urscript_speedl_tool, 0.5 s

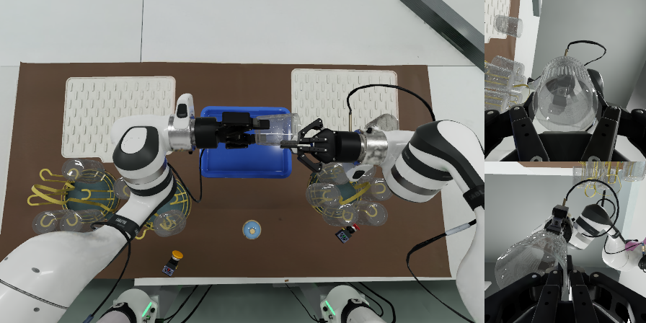R 113 541 104, -100 -1 4, -4 3 -100, 7. L 64 538 133, 100 0 2, 0 -98 22, 68. Camera 856, 2 99 12, 100 -2 0

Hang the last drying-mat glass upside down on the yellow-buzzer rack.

speedl(in_tool([0.000, -0.004, -0.045, 0.01, 0.02, -0.01]), a=5) # right
rq_move(140) # right
speedl(in_tool([0.000, -0.001, -0.026, 0.01, 0.02, -0.01]), a=5) # left
rq_move(174) # left
